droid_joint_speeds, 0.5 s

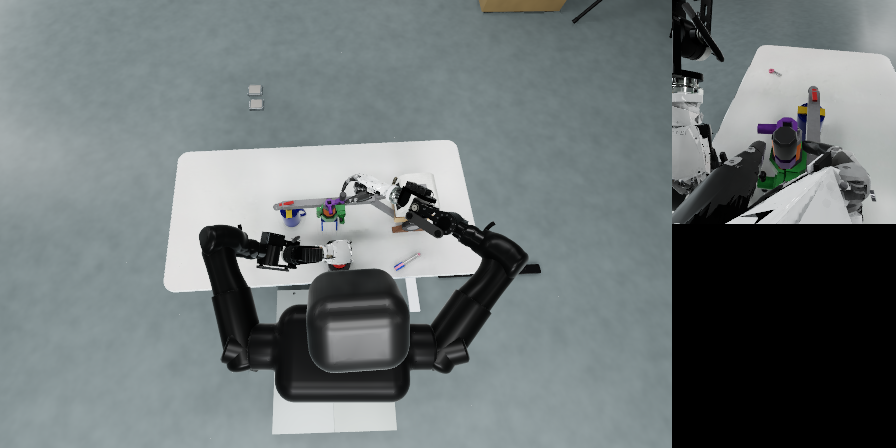R joints 96 -38 -13 88 -25 4 -2, 445 -13 271, -18 84 -50, 98 21 0, 33, tips -17 117 199, -17 167 214, -29 117 165, -49 121 160, -70 124 156. L joints -95 19 33 -105 112 2 9, 287 -1 70, 0 -2 -100, 9 -100 2, 38, tips 18 100 207, 21 169 209, 30 114 158, 51 119 153, 72 125 149. Camera 2 26 1207, 35 -1 -94, 0 -100 1

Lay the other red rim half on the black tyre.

[0.00, 0.00, 0.00, 0.00, 0.00, 0.00, 0.00, 0.62, 0.000, 0.000, 0.000, 0.000, 0.000, 0.000, 0.000, 0.000, 0.000, 0.000, 0.000, 0.000, 0.000, 0.000, 0.000, 0.01, -0.02, 0.00, -0.02, -0.03, -0.03, 0.06, 1.00, 0.000, 0.000, 0.000, 0.000, 0.000, 0.000, 0.000, 0.000, 0.000, 0.000, 0.000, 0.000, 0.000, 0.000, 0.000]
